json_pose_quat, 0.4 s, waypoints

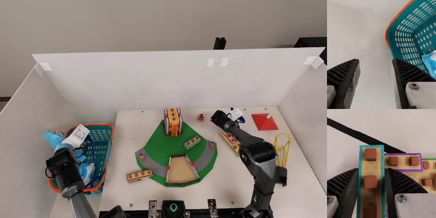R 442 -318 69, 27 -55 -79, -89 -45 0, 31. L 267 476 282, 64 46 -61, -29 -60 -75, 43. Camera -80 70 905, 63 0 -78, -2 -100 -1
{"right": {"position": [0.442, -0.318, 0.069], "rotation": [0.171, 0.806, -0.495, 0.275], "gripper": 0.031}, "left": {"position": [0.267, 0.476, 0.282], "rotation": [0.352, -0.855, 0.277, -0.262], "gripper": 0.043}}

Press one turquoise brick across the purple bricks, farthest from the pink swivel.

{"right": {"position": [0.443, -0.317, 0.075], "rotation": [0.165, 0.809, -0.493, 0.275], "gripper": 0.044}, "left": {"rotation": [0.352, -0.855, 0.276, -0.263]}}
